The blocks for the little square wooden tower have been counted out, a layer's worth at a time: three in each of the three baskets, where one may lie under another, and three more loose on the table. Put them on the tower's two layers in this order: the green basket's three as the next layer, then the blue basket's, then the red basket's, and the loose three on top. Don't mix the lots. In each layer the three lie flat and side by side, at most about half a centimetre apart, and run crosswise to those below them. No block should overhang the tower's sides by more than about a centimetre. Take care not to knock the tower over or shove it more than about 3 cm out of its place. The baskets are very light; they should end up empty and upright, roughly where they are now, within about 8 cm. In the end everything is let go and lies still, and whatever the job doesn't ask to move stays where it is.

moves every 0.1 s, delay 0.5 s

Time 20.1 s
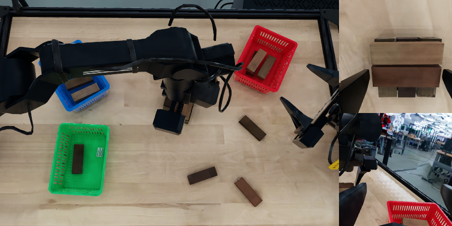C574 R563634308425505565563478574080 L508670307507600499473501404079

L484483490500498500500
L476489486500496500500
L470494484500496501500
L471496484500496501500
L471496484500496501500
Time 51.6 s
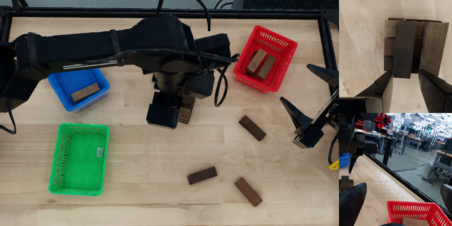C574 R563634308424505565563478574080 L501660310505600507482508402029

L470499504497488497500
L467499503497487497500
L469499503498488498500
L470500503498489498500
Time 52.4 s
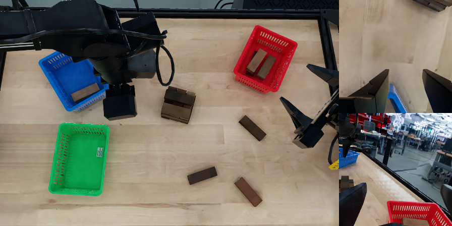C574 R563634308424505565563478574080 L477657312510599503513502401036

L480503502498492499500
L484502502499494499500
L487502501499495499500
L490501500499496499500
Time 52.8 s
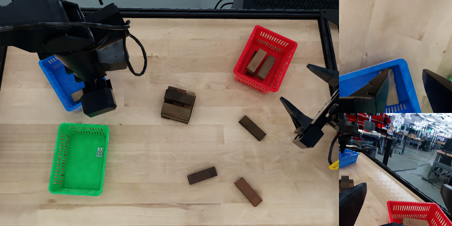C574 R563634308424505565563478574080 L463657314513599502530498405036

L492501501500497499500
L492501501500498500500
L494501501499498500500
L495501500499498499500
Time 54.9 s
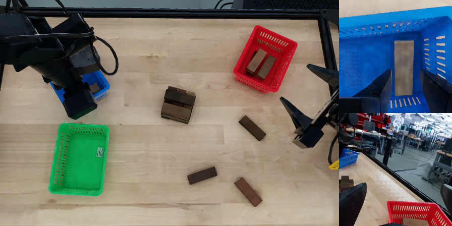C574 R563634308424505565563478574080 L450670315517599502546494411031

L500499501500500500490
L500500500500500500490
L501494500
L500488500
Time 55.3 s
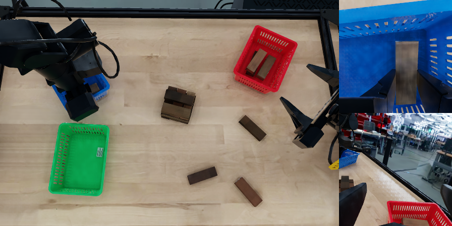C574 R563634308424505565563478574080 L450674315516599502546494411022

L500479500
L500474500
L500471500
L501471500
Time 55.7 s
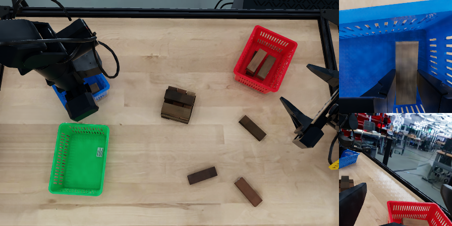C574 R563634308424505565563478574080 L450674315516599502546494411022

L514476500500505499490
L526482501500510499490
L535490501501513499490
L537495501501513500490
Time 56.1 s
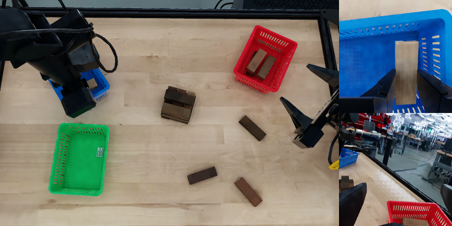C574 R563634308424505565563478574080 L450665315516599502546494411022

L533498501501512500490
L533498501500512499490
L535498502500512499490
L533499501500512500490
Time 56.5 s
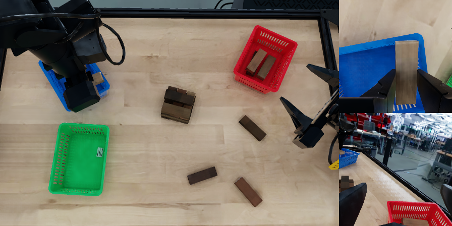C574 R563634308424505565563478574080 L457657315517599501538494408022

L533499501501512500490
L535500501501513500490
L533500502501512499490
L533501501501512499490
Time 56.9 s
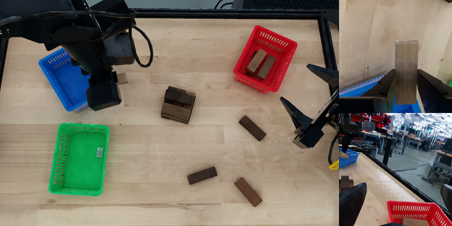C574 R563634308424505565563478574080 L471656316517598498521495402022

L535503501501512499490
L532502501501512499490
L528502501500510500490
L523503501500509500490
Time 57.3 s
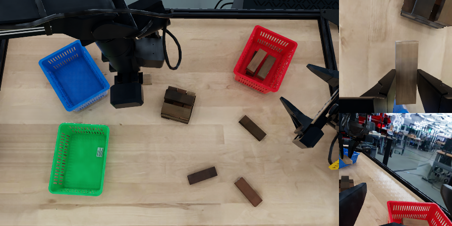C574 R563634308424505565563478574080 L484656316517598496504495400022

L519503501500507500490
L515502500500506500490
L512501500501504500490
L510501500501503499490
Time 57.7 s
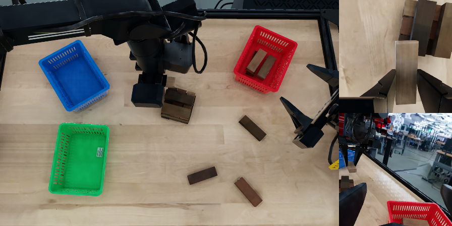C574 R563634308424505565563478574080 L498658317517598494488496401022

L508501501501503498490
L506501500500503498490
L506500501
L506500501500502499490
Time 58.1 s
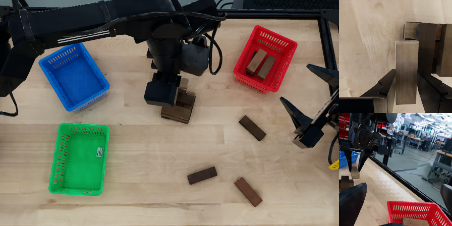C574 R563634308424505565563478574080 L505659317516598493479496402022

L506500500
L505501500501502499490
L503500500
hold
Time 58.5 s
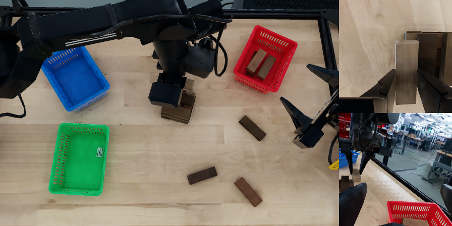C574 R563634308424505565563478574080 L508660317518598493475497403022

hold
hold
hold
hold
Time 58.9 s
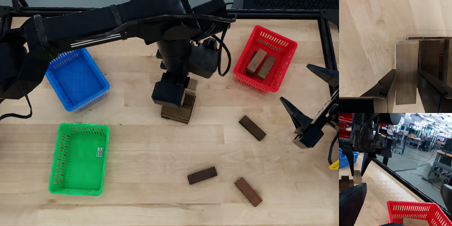C574 R563634308424505565563478574080 L510660317519598493473498404022

L500505500
L499511500499500502490
L499513500
L500510500499500502490
L500507498
L499504495499500502490
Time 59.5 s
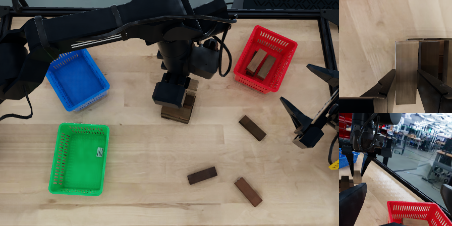C574 R563634308424505565563478574080 L510660317519598493472498404022

L498502494
L499501494
L498501495500500502490
L499501495
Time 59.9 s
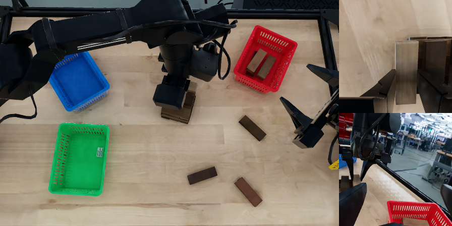C574 R563634308424505565563478574080 L510664317516598492472497404022

L499502497
L500504498
L500502499499500500514
L500501500499500500506
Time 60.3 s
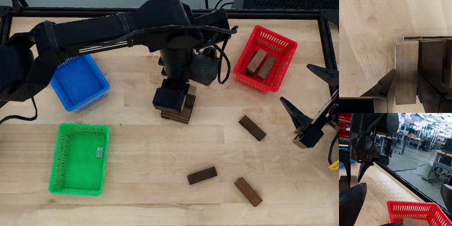C574 R563634308424505565563478574080 L509665315515599491472496404022

hold
hold
hold
hold
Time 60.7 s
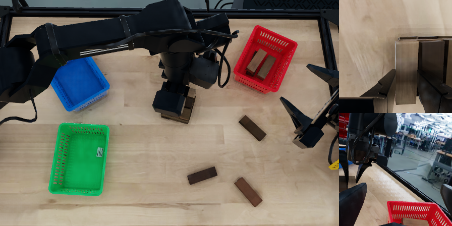C574 R563634308424505565563478574080 L509666314514599491472495404023

hold
L500493500
L499487500501499499500
L503489509502500496500
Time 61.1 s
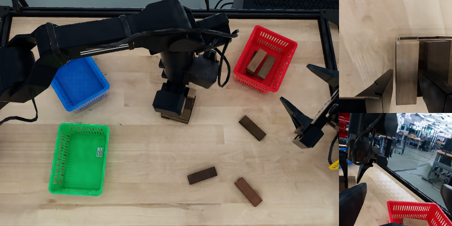C574 R563634308424505565563478574080 L509666314514599491472495404028

L506495519502500494500
L507500522502500494500
L506502520502500495500
L504507511501500498500
L501512504500500501500
L499509496499500503500
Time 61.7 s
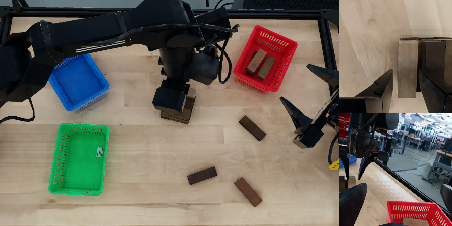C574 R563634308424505565563478574080 L510663316517598492473497404028

L498504492
L498500492499500502500
L498500494
L499491497500500499500
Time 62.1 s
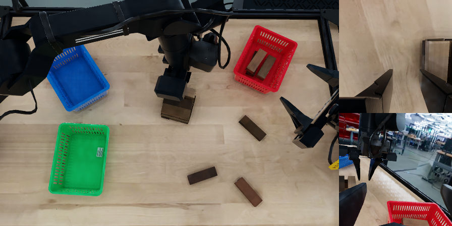C574 R563634308424505565563478574080 L511663323522597494473501404028

L500484499501500498500
L500480500501500497540
L500482500501500497540
L500490500501500498540
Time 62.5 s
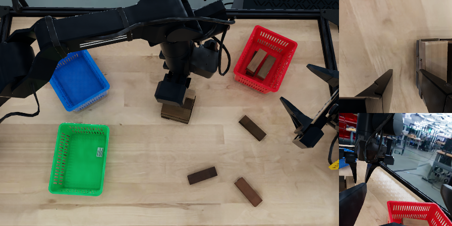C574 R563634308424505565563478574080 L511666320519598493472498404028

L500496500500500499520
L500500500500500500508
hold
hold
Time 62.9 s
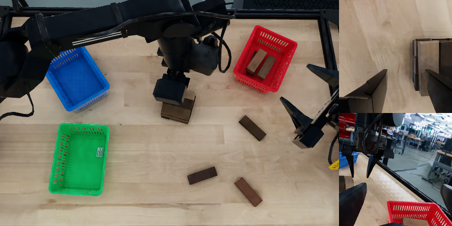C574 R563634308424505565563478574080 L511660320521598494472500404050

hold
L492498512500497501500
L469496540501489505500
L439492570502480509500
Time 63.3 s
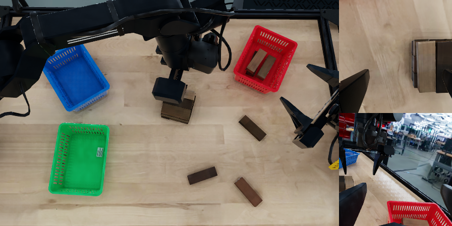C574 R563634308424505565563478574080 L511658320522597494472500404079

L415490583502474512500
L405488576501473513500
L414489556500476512500
L442493532500484508500
L475497511500494503500
L495500501
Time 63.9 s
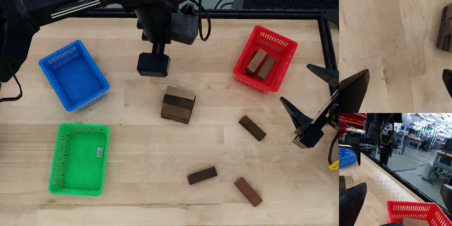C574 R563634308424505565563478574080 L499657334517599498486500401079

hold
hold
hold
hold
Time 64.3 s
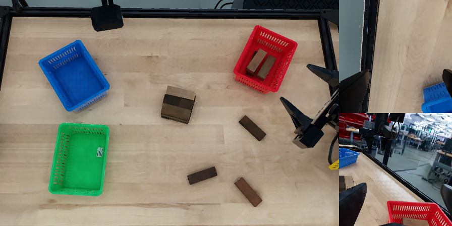C574 R563634308424505565563478574080 L465652358501600502519502402079

hold
R499499501501500496500
R498498503501500492500
R496497505501501489500
R494499506501500486500
R494500508500501482500
R493502510499501479500
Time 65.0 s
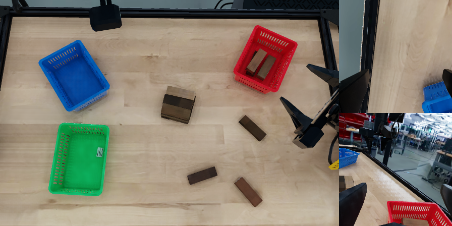C574 R563634308425505565563477574080 L465652358501600502519502402079

R492504511497501477500
R492507514494501477500
R492510516491502476500
R494514517488502475500
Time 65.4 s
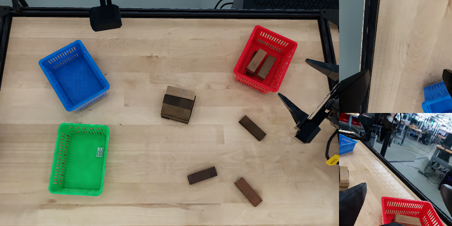C574 R561633310427517566559466573080 L465652358501600502519501402079

R495516518485503475500
R498519519483504477500
R499520518481504479500
R502522519479505480500
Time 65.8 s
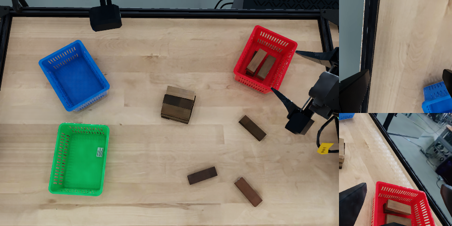C574 R558635315438543566547453575080 L465652358501600502519501402079

R504522518477506482500
R505521517477507485500
R506519515478508488500
R507518513479508490500
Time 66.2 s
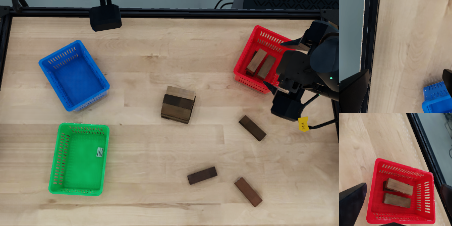C574 R557643322462574555534456583080 L465652358501600502519501402079

R506517512481507492500
R506514510483506494500
R505511508486505496500
R504508505490505497500
